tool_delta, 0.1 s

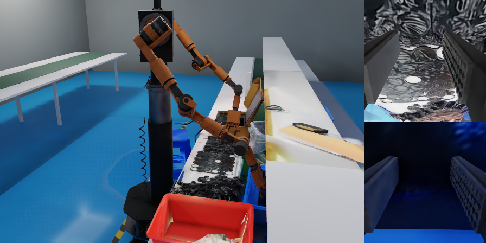R 416 884 1310, 42 90 -11, -26 1 -96, 44. L 316 832 1944, -19 87 -46, 92 -1 -39, 37. Base. Camera 909, 0 34 94, 100 0 0

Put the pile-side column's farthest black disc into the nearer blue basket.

R500500500500500500501 L500500500500500500501 B500500500
